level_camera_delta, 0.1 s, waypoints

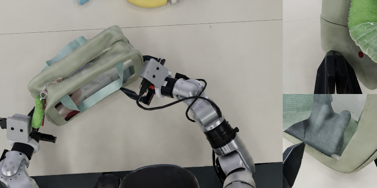R -28 843 269, -85 34 41, 43 -2 90, 83. L -249 838 181, 15 37 92, 99 1 -17, 0. Camera 926, 0 97 25, 100 0 0

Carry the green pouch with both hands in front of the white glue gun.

R493450495500497503500 L506452501503504498500
